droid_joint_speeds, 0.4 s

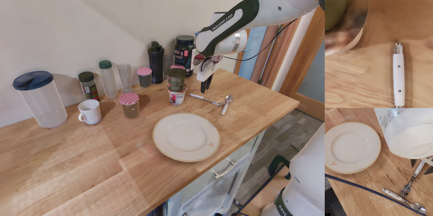R joints -12 2 -7 -126 2 133 8, 522 -170 64, 5 2 -100, 31 -95 -1, 40. Camera 47 447 511, 64 -48 -60, -60 -80 -1

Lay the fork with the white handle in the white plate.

[0.00, 0.03, 0.00, -0.14, 0.15, 0.29, -0.14, 0.50]
